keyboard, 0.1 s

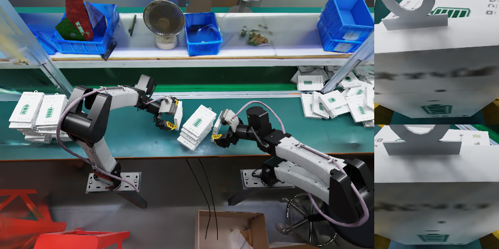R 144 758 386, -76 53 37, 45 3 89, 77. L -28 759 443, 86 49 -14, -24 16 -96, 79. Camera 843, 2 88 47, 100 -2 0

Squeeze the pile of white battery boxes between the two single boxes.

R> d8 r1 w14 q2 x17 L> a9 s10 q6 x19
